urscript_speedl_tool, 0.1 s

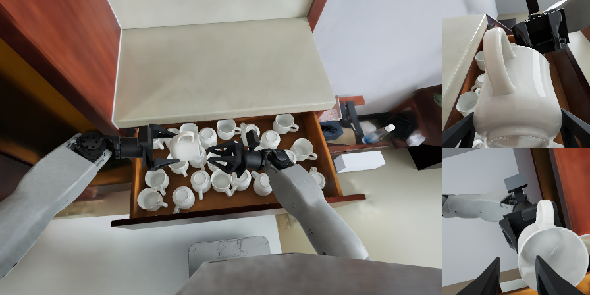R -24 574 230, -94 -33 -1, -10 26 96, 33. L -132 584 256, 93 34 14, 12 10 -99, 75. Base. Head -6 66. Camera 897, 0 92 40, 100 0 0

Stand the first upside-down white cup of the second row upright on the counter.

speedl(in_tool([0.000, 0.000, 0.000, 0.00, 0.00, 0.00]), a=5) # right
rq_move(158) # right
speedl(in_tool([0.012, -0.010, -0.007, 0.03, 0.04, 0.04]), a=5) # left
rq_move(155) # left
set_base([0.000, 0.000, 0.00])
set_head([0.00, 0.00])
